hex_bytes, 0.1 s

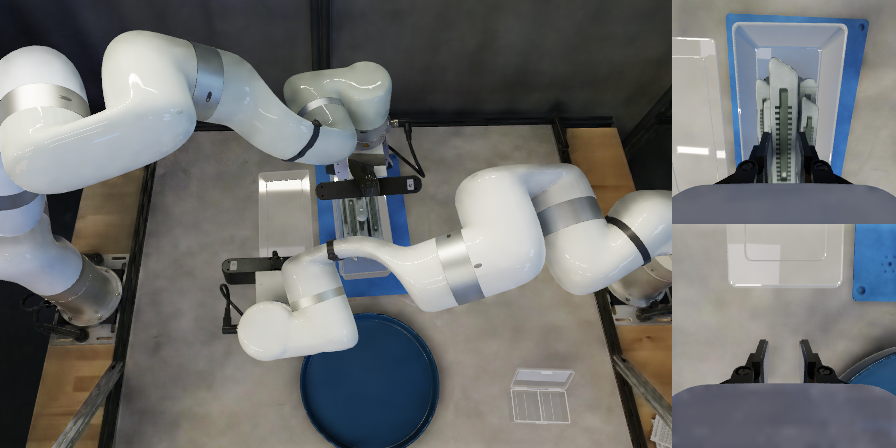R -99 939 242, -2 96 27, 100 0 7, 26. L 36 865 503, -1 100 1, 99 1 11, 22. Camera 978, -1 90 43, 100 1 0

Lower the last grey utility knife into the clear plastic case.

800800800800800800B797CA8277FC7F87FD802FFF
